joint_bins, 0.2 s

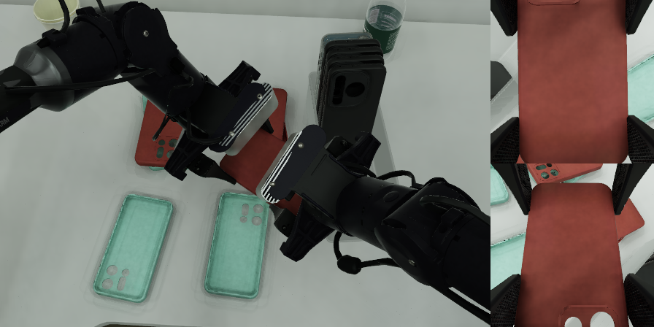R joints 39 85 -47 -6 15 -18, 301 -67 163, 54 40 -74, 80 -53 30, 72. L joints -31 113 -92 -29 60 109, 347 -2 155, 0 -51 -86, -80 52 -30, 72. Camera 20 -28 691, 50 4 -86, 8 -100 0

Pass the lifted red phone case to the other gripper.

128 128 128 128 128 128 167 128 128 128 128 128 128 161
